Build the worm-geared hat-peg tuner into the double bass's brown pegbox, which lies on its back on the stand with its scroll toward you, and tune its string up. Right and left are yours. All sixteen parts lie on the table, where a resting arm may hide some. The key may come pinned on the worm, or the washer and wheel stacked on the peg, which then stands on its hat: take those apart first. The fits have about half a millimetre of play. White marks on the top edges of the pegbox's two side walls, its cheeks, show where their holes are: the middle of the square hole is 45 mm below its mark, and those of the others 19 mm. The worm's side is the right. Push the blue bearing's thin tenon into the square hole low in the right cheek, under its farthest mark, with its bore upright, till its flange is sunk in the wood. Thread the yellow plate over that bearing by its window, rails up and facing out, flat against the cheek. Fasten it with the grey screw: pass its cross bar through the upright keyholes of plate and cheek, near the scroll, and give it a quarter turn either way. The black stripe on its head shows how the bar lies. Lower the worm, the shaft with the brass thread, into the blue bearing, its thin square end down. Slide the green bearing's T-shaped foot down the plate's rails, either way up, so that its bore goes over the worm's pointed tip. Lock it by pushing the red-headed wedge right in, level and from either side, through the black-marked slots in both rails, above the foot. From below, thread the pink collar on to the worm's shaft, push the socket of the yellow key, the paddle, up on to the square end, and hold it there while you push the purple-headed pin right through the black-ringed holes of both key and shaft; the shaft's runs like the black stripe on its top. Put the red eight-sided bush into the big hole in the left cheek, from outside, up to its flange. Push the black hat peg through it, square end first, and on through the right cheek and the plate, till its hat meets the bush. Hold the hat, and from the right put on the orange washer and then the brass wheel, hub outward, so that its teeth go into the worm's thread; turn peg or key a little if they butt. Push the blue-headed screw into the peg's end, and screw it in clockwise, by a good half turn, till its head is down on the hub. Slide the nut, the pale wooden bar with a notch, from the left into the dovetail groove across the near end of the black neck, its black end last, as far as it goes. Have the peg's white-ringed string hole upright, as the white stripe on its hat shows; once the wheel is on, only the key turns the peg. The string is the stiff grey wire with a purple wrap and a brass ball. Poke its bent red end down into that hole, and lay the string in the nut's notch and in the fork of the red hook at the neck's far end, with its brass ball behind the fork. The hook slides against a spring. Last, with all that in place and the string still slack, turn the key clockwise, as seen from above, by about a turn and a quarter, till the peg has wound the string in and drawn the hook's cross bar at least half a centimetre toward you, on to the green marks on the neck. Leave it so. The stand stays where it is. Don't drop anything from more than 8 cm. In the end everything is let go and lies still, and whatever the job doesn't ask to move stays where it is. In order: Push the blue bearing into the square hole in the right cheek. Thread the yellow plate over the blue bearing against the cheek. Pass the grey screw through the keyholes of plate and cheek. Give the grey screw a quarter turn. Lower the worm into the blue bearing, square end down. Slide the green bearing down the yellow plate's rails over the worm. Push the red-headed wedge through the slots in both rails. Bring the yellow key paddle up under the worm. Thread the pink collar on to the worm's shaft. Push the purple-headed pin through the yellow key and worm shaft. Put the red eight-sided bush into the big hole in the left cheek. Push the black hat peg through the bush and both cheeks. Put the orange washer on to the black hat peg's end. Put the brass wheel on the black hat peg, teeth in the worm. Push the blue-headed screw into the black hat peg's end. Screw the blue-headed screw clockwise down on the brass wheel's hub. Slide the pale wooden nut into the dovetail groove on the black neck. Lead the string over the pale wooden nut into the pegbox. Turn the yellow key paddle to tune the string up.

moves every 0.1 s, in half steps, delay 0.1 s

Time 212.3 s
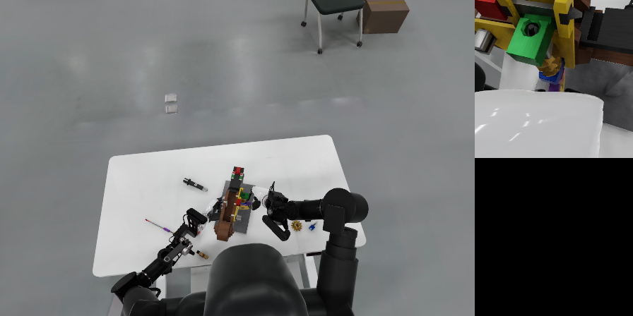C560 R502766347436575480489517598025e564670308 L484776348600495506494500600023e402749264

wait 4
R518500498
R536498498
R540496499
R539494500
R523494502
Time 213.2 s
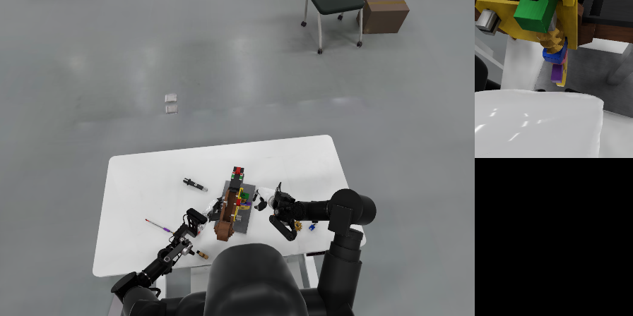C560 R510766347437575480490518598025e568669306 L484776348600495506494500600023e402749264

R506494502
R497496500e494492498
R497496500e491492499
R496496499
R497496500
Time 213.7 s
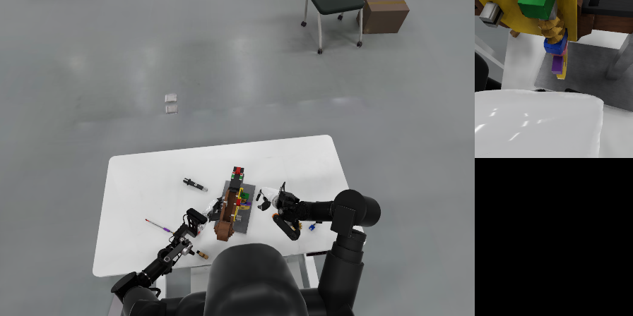C560 R512766347436575480490518598025e570668305 L484776348600495506494500600023e402749264

hold
hold
hold
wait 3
R506498499498500503500 L490506493509508511500
R511496498495500507500 L479510488520518524500
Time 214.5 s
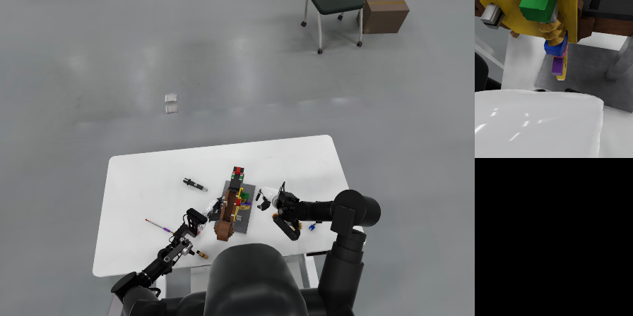C560 R511766347436574480490518598025e570668305 L484776348600496505495498600023e402748264

R517494500494502508500 L463516486528524537505
R517494500494502508500 L457516484532526542505
R519494501493502507500 L451518483537530545508
R518494503494502508500 L449518481538532547507
R519492504494502508500 L448518483537530548510
